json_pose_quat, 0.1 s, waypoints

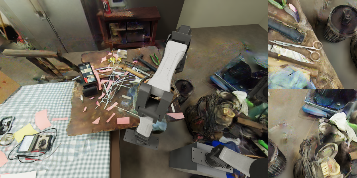R 310 -308 211, 70 -27 -66, -36 -93 1, 46. L 346 121 231, 47 -7 -88, -6 -100 4, 64. Camera -122 191 728, 51 15 -84, 27 -96 -1
{"right": {"position": [0.310, -0.308, 0.211], "rotation": [0.079, 0.896, -0.164, 0.406], "gripper": 0.046}, "left": {"position": [0.346, 0.121, 0.231], "rotation": [0.029, 0.969, -0.025, 0.243], "gripper": 0.064}}

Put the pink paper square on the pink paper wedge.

{"right": {"position": [0.309, -0.307, 0.210], "rotation": [0.077, 0.896, -0.161, 0.407]}, "left": {"position": [0.341, 0.157, 0.237], "rotation": [0.033, 0.964, 0.084, 0.249]}}
